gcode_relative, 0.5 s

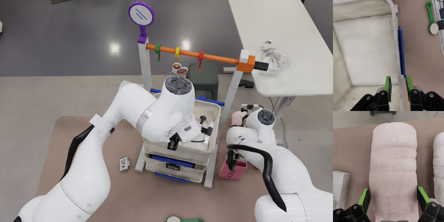R 640 -409 56, 34 -1 -94, -2 -100 0, 86. L 416 -45 398, 3 -2 -100, -97 26 -4, 30. Camera 3 -10 1233, 55 0 -84, -1 -100 0

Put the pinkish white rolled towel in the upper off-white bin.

T1 G91 G1 X4.7 Y0.2 Z-11.8 A0.0 B0.0 C0.0 S86.8
T2 G91 G1 X-0.9 Y0.7 Z18.9 A0.0 B0.0 C0.0 S29.1
